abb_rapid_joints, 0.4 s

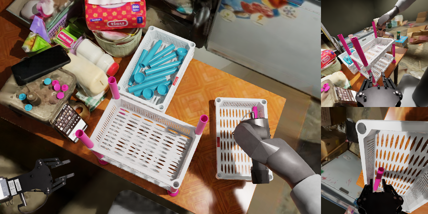R joints 78 22 -110 -70 -65 -47 46, 540 -154 43, 38 -16 -91, -39 87 -31, 28. L joints -34 121 118 -126 -13 -60 18, 174 281 228, 71 -65 -25, -70 -69 -18, 28. Camera 172 17 1018, 30 14 -94, 43 -90 0
T_ROB_R: MoveAbsJ [78.0,22.4,-109.6,-69.8,-64.5,-46.8,45.6], vmax, fine, tool0;
T_ROB_R: g_MoveTo 28.5;
T_ROB_L: MoveAbsJ [-34.3,120.7,118.2,-125.8,-13.5,-59.7,17.9], vmax, fine, tool0;
T_ROB_L: g_MoveTo 27.6;

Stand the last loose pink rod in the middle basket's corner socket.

T_ROB_R: MoveAbsJ [78.3,20.2,-108.6,-64.8,-63.5,-47.9,43.7], vmax, fine, tool0;
T_ROB_R: g_MoveTo 29.0;
T_ROB_L: g_MoveTo 27.4;
